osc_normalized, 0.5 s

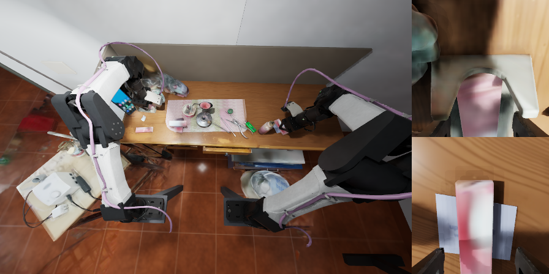R 384 -443 39, 13 5 -99, 42 -91 1, 51. L 492 294 27, -2 14 -99, -100 5 3, 44. Camera 136 -45 579, 31 1 -95, 3 -100 0

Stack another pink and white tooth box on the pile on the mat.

[-0.004, -0.001, -0.038, 0.013, 0.013, -0.015, -0.16, -0.005, 0.000, -0.041, 0.000, 0.000, 0.000, 0.02]
